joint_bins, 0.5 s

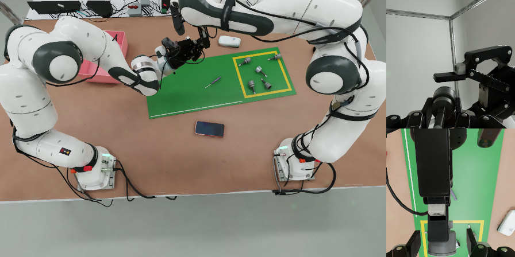R joints 41 25 15 -71 -17 84 -44, 431 -60 370, 4 -26 -97, 99 16 0, 60. L joints -23 30 -18 -124 -139 84 78, 425 -46 367, 13 -83 55, -9 54 84, 32. Camera -174 26 1018, 31 -2 -95, -4 -100 1

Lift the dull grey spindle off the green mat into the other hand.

116 109 128 104 143 146 121 171 128 129 128 129 127 128 128 0
